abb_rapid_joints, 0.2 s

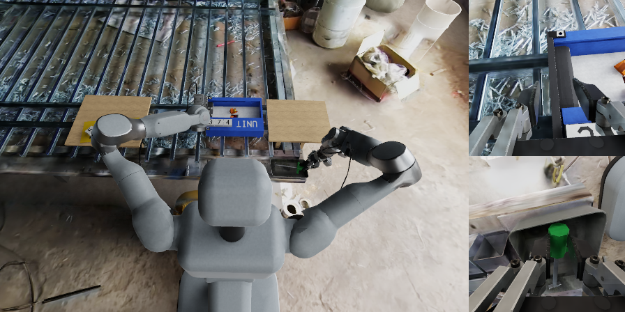R joints 68 38 -141 86 -121 -2 50, 441 -366 39, 0 36 -93, -98 16 7, 22. L joints -49 -57 95 -93 -140 5 -45, 696 149 176, 71 1 -71, 2 -100 0, 39. Camera -197 8 1206, 51 -1 -86, 2 -100 3
T_ROB_R: MoveAbsJ [68.4,37.9,-141.3,86.4,-120.8,-1.9,49.6], vmax, fine, tool0;
T_ROB_R: g_MoveTo 22.2;
T_ROB_L: MoveAbsJ [-49.0,-56.7,95.1,-93.3,-139.6,4.9,-45.5], vmax, fine, tool0;
T_ROB_L: g_MoveTo 38.8;

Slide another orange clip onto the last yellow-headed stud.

T_ROB_R: MoveAbsJ [67.0,38.1,-140.8,85.9,-120.8,-2.4,48.9], vmax, fine, tool0;
T_ROB_R: g_MoveTo 0.0;
T_ROB_L: g_MoveTo 40.0;
